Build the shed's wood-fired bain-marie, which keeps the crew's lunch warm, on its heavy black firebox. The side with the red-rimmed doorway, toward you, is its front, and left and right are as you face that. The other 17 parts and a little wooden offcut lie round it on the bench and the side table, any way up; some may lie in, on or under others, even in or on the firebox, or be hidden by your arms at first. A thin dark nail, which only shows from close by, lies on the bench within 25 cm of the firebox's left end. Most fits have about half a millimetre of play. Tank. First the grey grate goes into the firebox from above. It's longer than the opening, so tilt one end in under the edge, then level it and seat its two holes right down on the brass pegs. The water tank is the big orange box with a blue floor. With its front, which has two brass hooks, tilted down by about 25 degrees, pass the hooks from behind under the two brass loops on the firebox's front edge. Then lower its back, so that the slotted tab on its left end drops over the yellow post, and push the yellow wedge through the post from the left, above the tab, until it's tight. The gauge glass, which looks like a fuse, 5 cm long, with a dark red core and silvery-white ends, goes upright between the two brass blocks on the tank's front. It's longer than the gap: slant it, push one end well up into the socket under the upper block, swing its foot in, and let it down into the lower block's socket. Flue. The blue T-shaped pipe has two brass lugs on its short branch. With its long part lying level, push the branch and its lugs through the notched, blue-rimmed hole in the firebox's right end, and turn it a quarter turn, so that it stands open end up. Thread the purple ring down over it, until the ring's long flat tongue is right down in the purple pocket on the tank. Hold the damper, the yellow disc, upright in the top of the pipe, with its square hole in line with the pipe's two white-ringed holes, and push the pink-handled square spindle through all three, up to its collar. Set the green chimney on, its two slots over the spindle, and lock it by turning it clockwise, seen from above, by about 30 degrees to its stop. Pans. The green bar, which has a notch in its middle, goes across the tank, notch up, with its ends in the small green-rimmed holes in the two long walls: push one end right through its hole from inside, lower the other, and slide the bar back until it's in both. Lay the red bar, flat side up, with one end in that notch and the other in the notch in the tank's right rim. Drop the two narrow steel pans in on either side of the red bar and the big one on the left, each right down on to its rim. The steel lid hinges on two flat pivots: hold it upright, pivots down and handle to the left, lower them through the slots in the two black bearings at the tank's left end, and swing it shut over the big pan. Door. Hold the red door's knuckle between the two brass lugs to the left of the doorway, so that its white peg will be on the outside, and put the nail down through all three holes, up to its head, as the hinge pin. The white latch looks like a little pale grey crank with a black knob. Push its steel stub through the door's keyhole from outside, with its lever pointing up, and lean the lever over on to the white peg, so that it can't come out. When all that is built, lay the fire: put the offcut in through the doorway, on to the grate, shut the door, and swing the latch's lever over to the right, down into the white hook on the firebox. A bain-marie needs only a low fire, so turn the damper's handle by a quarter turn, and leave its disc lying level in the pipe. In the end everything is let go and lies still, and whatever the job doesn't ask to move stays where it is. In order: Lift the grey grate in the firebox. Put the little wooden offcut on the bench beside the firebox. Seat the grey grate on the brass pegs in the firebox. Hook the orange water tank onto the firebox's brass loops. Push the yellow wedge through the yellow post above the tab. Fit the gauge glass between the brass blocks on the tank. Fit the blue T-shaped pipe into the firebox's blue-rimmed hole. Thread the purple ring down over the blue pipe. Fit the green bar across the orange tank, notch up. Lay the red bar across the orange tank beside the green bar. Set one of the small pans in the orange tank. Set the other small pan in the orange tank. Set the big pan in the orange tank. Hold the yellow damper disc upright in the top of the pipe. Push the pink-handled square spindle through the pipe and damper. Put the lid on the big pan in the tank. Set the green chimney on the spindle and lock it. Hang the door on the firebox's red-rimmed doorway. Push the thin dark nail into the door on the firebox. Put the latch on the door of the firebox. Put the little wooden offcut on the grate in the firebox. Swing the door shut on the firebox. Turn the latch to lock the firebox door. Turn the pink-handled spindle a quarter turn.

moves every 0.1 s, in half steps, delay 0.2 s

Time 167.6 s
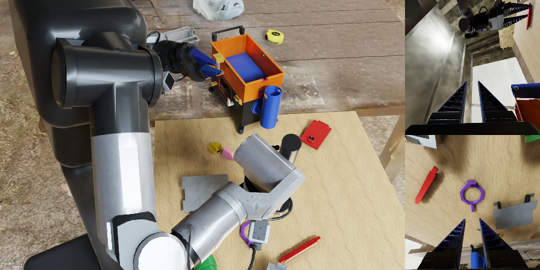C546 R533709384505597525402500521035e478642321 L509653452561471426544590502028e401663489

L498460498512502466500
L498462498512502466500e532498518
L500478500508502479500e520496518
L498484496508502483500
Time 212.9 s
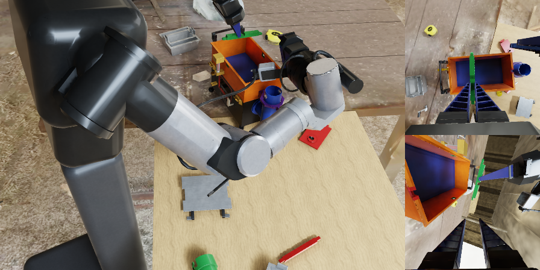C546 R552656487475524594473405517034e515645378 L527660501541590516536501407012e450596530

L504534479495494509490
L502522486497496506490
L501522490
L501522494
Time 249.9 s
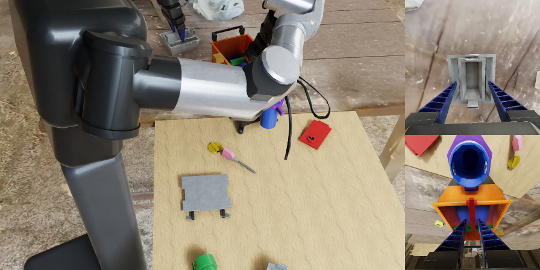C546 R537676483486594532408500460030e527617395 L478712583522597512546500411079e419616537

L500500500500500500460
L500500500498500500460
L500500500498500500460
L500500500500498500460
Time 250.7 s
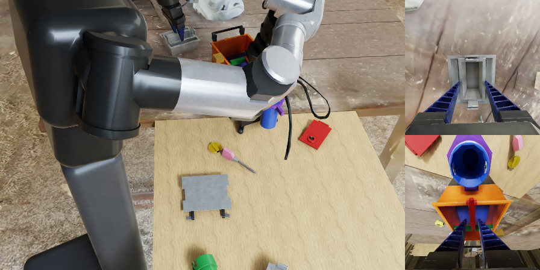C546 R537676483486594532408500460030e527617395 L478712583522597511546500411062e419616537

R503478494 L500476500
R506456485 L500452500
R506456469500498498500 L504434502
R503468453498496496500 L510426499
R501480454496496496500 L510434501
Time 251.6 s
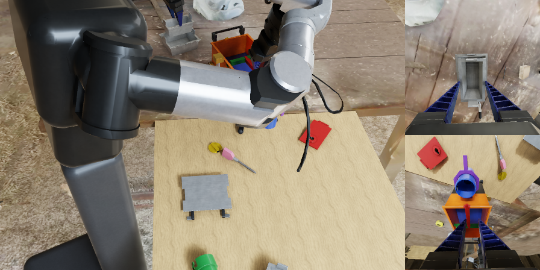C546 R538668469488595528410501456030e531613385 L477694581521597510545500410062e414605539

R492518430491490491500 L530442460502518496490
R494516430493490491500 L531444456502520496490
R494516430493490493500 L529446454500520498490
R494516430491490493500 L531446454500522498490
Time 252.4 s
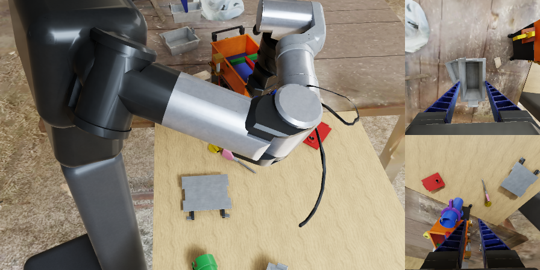C546 R536674442497599516417506445030e532614364 L485673566524597505522500403062e411596540

R494518430493490493500e489480445 L536454445500524498490
R494516430491490493500e490478447 L536458443500526498490
R492516430491490491500 L536458443500526496490
R492516432493490491500 L534460446500524498490
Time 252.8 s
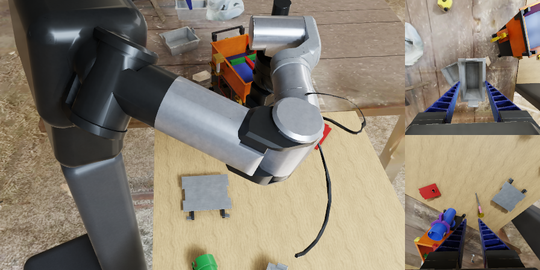C546 R535677427502599510421508439030e530612353 L491665556524597501506499400062e414595540

R492518430491490493500 L536466443500526498490
R492516430491490493500 L535468441500526498490
R492516430493490491500 L533470442500526498490
R492516430493490491500 L535472441500526498490
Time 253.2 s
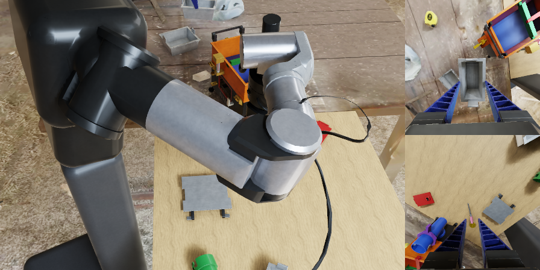C546 R534681411508600503427508432030e526608341 L498657543524597496486499401062e420595539

R492518432491490493500 L534476444500526498490
R492518432491492493500 L532478444500526498490
R492516430491492493500 L531480442500526498490
R492516428491490493500 L531480442500526498490
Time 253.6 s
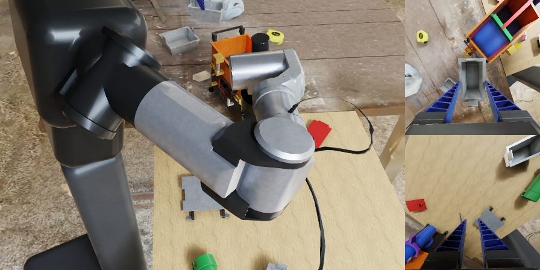C546 R533684396515599498432509427030e520602331 L504652532523597491468499405062e427595538

R492516430491490493500 L529482442500526500490
R490518431491490493500 L531486442500524500490
R490518431491490493500 L532486444500524498490
R490516429491490493500 L530490446500526498490
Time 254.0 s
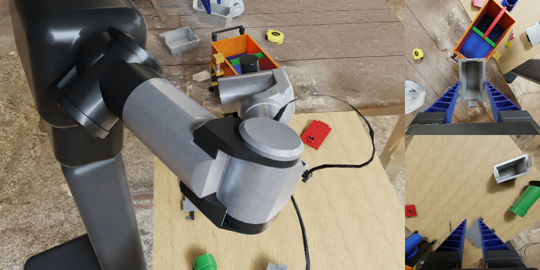C546 R532687383520598494437508423030e515596324 L509650521521597488453499412062e435596537

R490516429491492493500 L532494446500526498490e540486483
R488518429491492493500 L532498444500524500490e540482481
R488518431491490493500 L530502446502524500490
R488518429491490493500 L530506444500524498490
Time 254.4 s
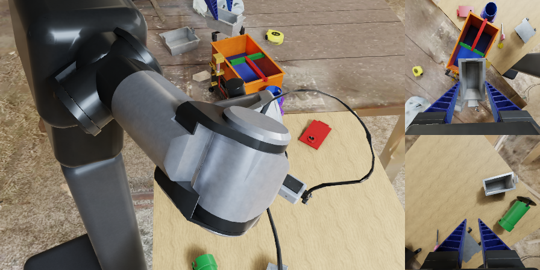C546 R532691367528595489444507417030e507586319 L516648508519597483436499423062e444596533

R488516429491492495500 L532506444500524498490
R488516429491492495500 L532512444500524500490
R490516429491492493500 L530516444500524500490
R487518427491492493500 L530518446500524500490e539496471
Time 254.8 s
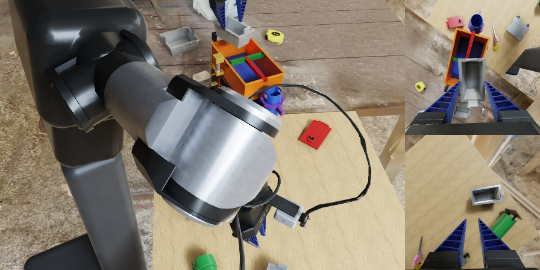C546 R530694353535593486451505413030e503578317 L522650496516597480423499436062e453596528

R488518431491492495500 L530518450500524498490e537494470
R489514439492494497500 L525520459500520498490
R494510448493496495500 L520518465500514500490
R495510458496496496500 L517512472500512500490
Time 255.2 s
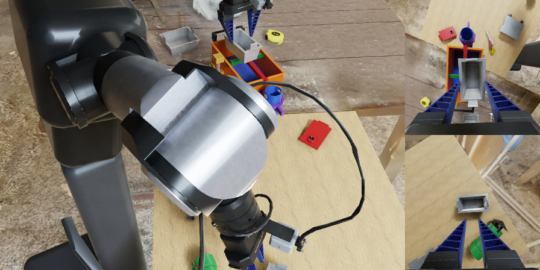C546 R529697339541590483457503410030e500574317 L527655486512597477413499451062e461597522

R495508470496498498500 L514506478500508498490
R497506476496498498500 L509510489500504498490
R498506480498496498500 L505514493
R496506482 L503516494500502500490
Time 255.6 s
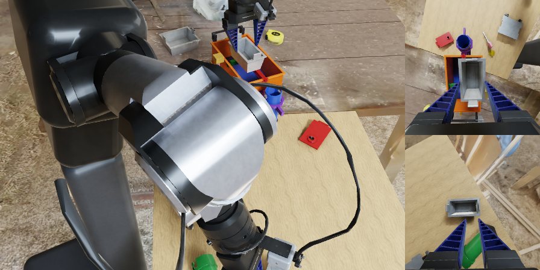C546 R528698332544588481459501409030e500573317 L530658481511597477410500457062e465598519

R496504484498498498500 L501514494
R499502488 L502510496
R499504488 L502510496500502500490e504494498
R501504488 L504510496e504494496
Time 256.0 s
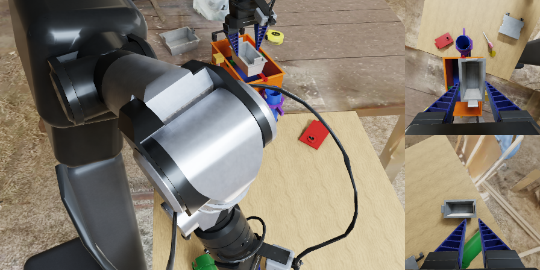C546 R528699329545587481461500408030e500573317 L531661480511597477409500458062e465599518

R499504490498498498500 L504504500
R501500494
L502496498
L502496498
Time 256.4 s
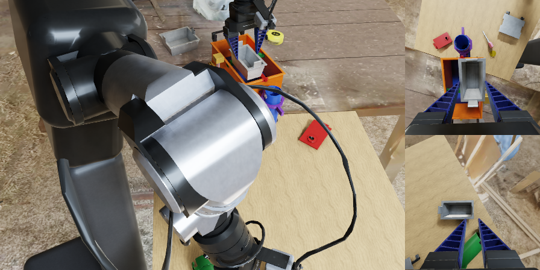C546 R528700327546587481462500408030e499574317 L531663479510597476409500459062e465599518

L502496498
L502496498
L502496498
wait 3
L500504500502502500490
L498508500
L498508500
L498510500
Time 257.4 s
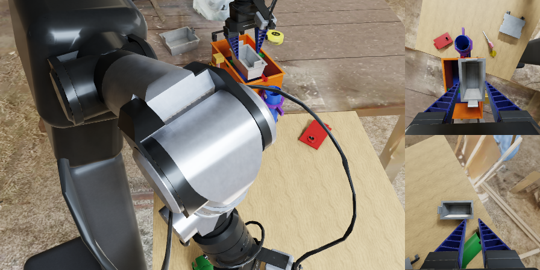C546 R527700327546587481462500408030e499574317 L531663479511597477409500459062e465599518

L498514502
L498514502
L498510500
L498510500
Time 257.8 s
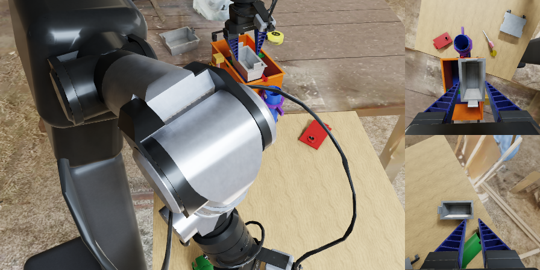C546 R528700327546587481462500408030e499574317 L531664479511597477409501459062e465600518

L498514500
L498516500
L498510500
L498510500
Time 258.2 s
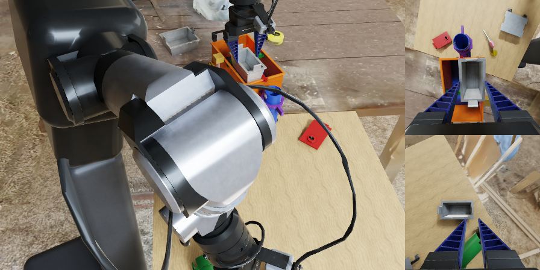C546 R528700327546587481462500408030e499574317 L531666479511597477409501459062e465601518

L498512500
L498514500
L500510500
L498512500
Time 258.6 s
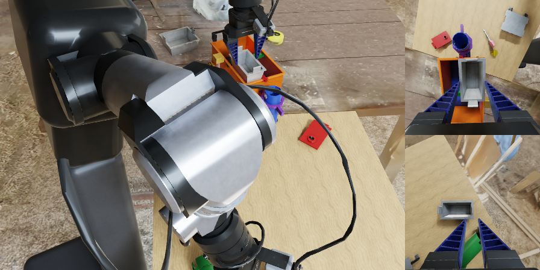C546 R528700327546587481462500408030e499574317 L531667479511597477409501459062e465601518

L498514502
L498514502502500502490
L500510502
L498510502
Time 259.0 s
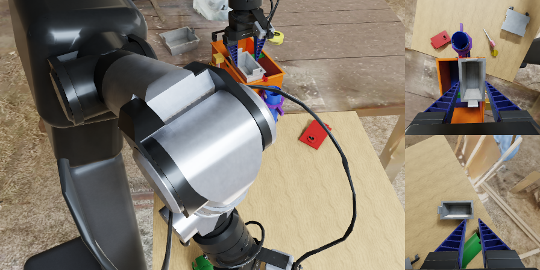C546 R528700327546587481462500408030e499574317 L531669479511597478409501460062e465602518

L500512502
L500514502
L498510502
L498510502
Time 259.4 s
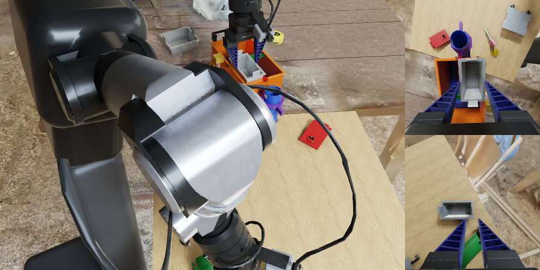C546 R528700327546587481462500408030e499574317 L531670479510597478409501460062e465603518

L500512502
L500512502
L500510502
L500508502
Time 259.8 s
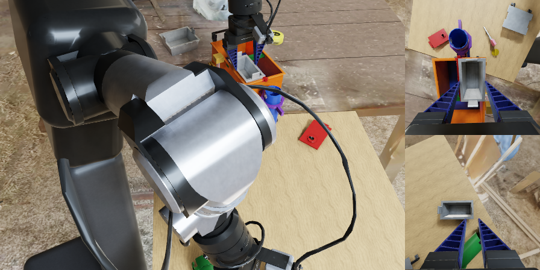C546 R528700327546587481462500408030e499574317 L530672479510597478408500460062e465603518

L500506500
L502504500
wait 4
L500500500
hold
hold
hold
L500500500500500500514
L500500500500500500511
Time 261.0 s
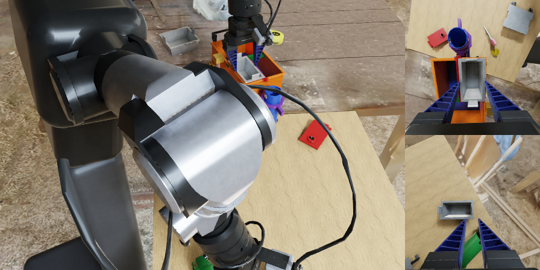C546 R528700327546587481462500408030e499574317 L530673479510597478408500460062e465604518

L500500500500500500508
hold
hold
hold
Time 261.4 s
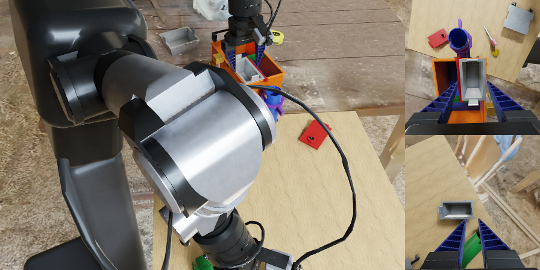C546 R528700327546587481462500408030e499574317 L531673479510597478408501460071e465604518

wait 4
R508514499
R516526498502502500500
R518532498
R518528496
R512520497
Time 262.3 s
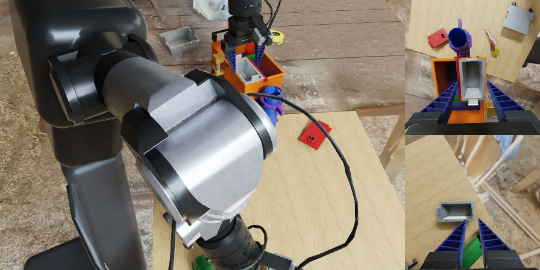C546 R529703326546587481461500408030e500577316 L530673479510597478408500460071e465604518

R512516497
R510516497
R510514499
R508512499
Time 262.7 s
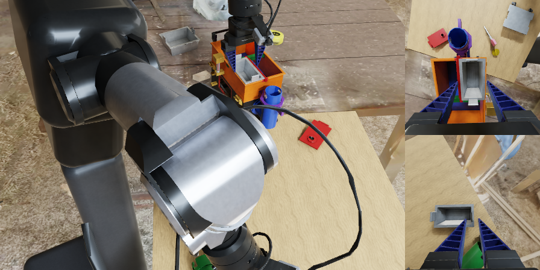C546 R532708325546587481461500408030e501581315 L530673479510597478408500460071e465604518

R506510501
R506508499
R506510499
R506508499
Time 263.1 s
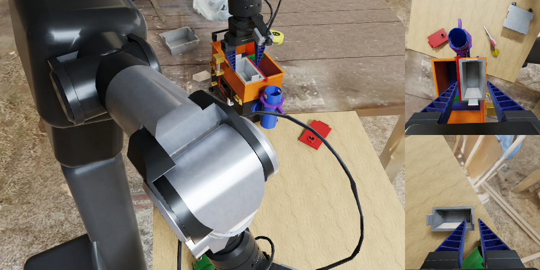C546 R533710325546587481461500408030e501584315 L530673479510597478408500460071e465604518

R504506500
R504504500
hold
hold
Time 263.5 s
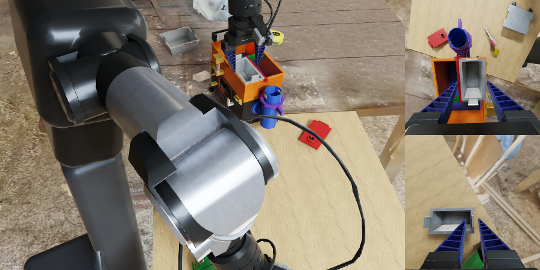C546 R534711324546587481461500408030e501585314 L530673479510597478408500460071e465604518

hold
R500500502498500500471
R500500502498500500471
R500500504500500500485
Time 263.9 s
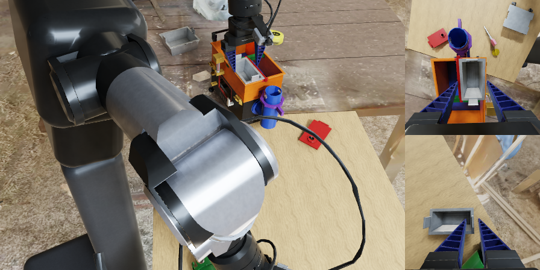C546 R534712324546587480461500408023e501585314 L530673479510597478408500460071e465604518

hold
hold
hold
hold
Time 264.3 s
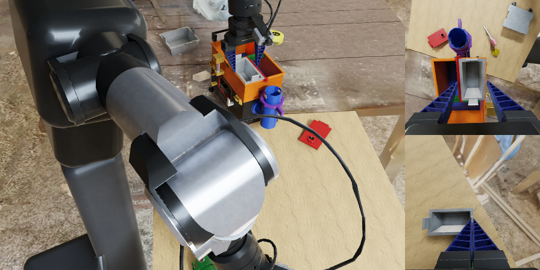C546 R534712324546587480461499408004e501585315 L530673479510597478408500460071e465604518

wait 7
R500476502 L496478504
R502454504 L495456511
R525436523500494498498 L496438521498490500500
R540432546500490498497 L493436529498482502500
R546440553500490496497 L496456531498478504460
R544452549500492496497 L497476525496478504460
